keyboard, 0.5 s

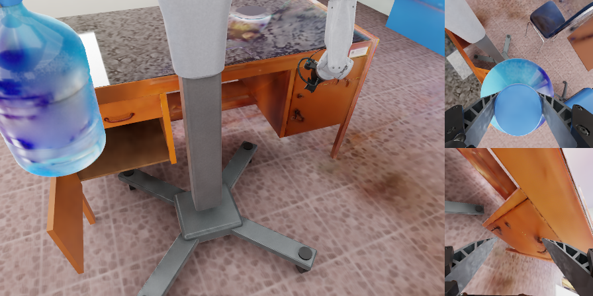R 378 677 1123, 1 67 74, 51 -64 57, 82. L -449 217 678, 24 97 -7, -28 0 -96, 61. Camera 596, 0 69 72, 100 0 0

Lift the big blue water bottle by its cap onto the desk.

L> a43 r53 s15 i3 e4 j11 x41
